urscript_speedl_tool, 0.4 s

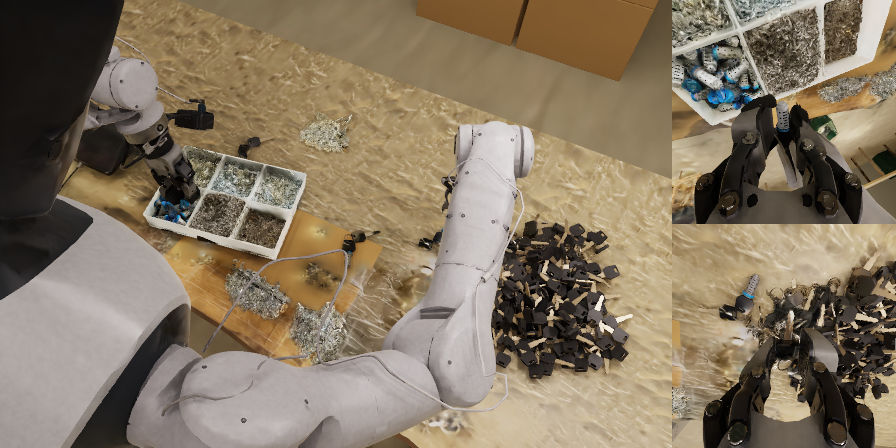R 253 907 634, 13 97 21, 99 -11 -9, 23. L -268 901 687, 28 95 -16, 82 -32 -47, 13. Camera 1005, 0 82 57, 100 0 0

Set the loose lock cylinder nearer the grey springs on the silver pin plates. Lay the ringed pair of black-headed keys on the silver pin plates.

speedl(in_tool([-0.037, -0.089, -0.024, 0.06, -0.01, -0.12]), a=5) # right
rq_move(255) # right
speedl(in_tool([-0.104, 0.082, 0.029, 0.28, -0.14, 0.53]), a=5) # left
rq_move(255) # left
